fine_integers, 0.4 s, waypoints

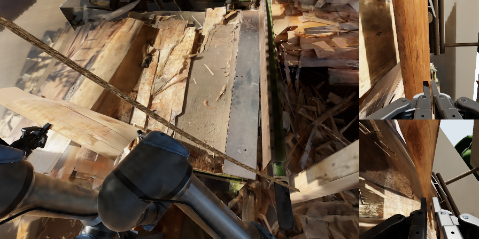R 459 230 151, 69 72 -3, 34 -29 90, 9. L 382 620 240, 97 -14 -22, 21 -9 97, 4. Camera 161 -121 861, 48 22 -85, 23 -97 -12
45886,22964,15144,12153,17304,20262,864,38227,61953,23971,14870,12171,10424,368

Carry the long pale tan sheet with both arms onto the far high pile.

46001,23750,14928,11933,17665,20259,3,37658,62334,23225,14655,12432,10372,1
